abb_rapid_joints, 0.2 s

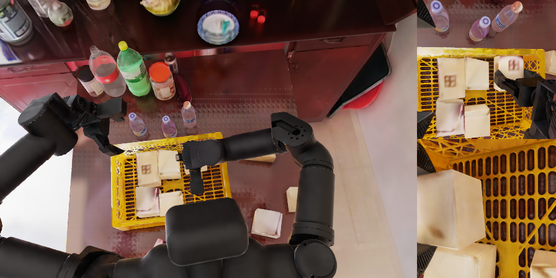R joints 94 -161 -66 -100 35 3 65, 427 20 107, 34 2 -94, -3 100 0, 85. L joints 60 113 67 -114 39 39 -67, 433 238 332, 0 -34 -94, -100 0 0, 103. Camera 17 -20 1313, 37 -2 -93, -9 -100 -2
T_ROB_R: MoveAbsJ [93.8,-161.4,-65.6,-99.8,34.7,3.1,65.1], vmax, fine, tool0;
T_ROB_R: g_MoveTo 85.2;
T_ROB_L: MoveAbsJ [59.6,112.6,66.7,-114.0,38.7,39.3,-66.7], vmax, fine, tool0;
T_ROB_L: g_MoveTo 103.0;

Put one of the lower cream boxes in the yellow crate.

T_ROB_R: MoveAbsJ [95.7,-162.5,-64.3,-97.6,35.7,3.4,63.6], vmax, fine, tool0;
T_ROB_R: g_MoveTo 78.7;
T_ROB_L: g_MoveTo 102.6;
